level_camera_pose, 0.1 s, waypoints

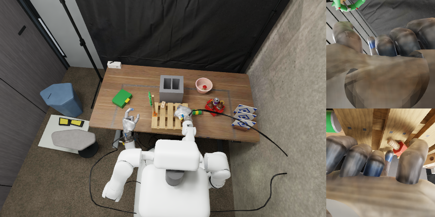R 121 1275 662, -42 87 27, -55 0 -84, 42, tips -50 -143 220, -52 -205 221, -19 -163 136, 2 -167 131, 22 -172 125. L -187 1079 553, 71 -32 63, -70 -16 70, 41, tips -44 138 216, -46 199 218, -11 152 137, 10 155 132, 31 158 127. Camera 1379, 0 88 48, 100 -1 0
R530819415458587527445500416042t500500500i500500500m500500500r500500500l500500500 L453770388571468563430484570041t500500500i500500500m500500500r500500500l500500500

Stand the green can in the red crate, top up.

R530816415458587527445500416078t497509500i495491500 L453769388571468563430484570043i500499500
